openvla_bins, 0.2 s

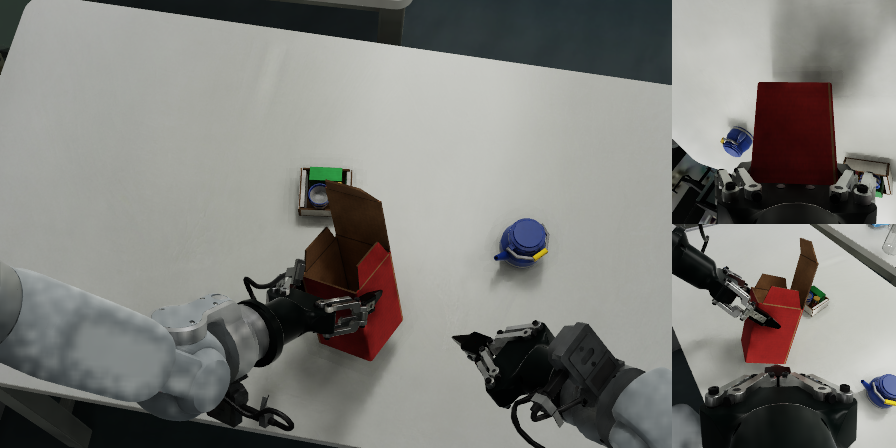R 133 127 1051, -51 -13 85, 66 -70 29, 0. L 18 73 1160, 57 -24 79, -82 -24 52, 79. Camera 1204, 0 -38 -92

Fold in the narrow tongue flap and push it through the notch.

128 128 128 128 128 128 0 131 130 130 156 120 138 193
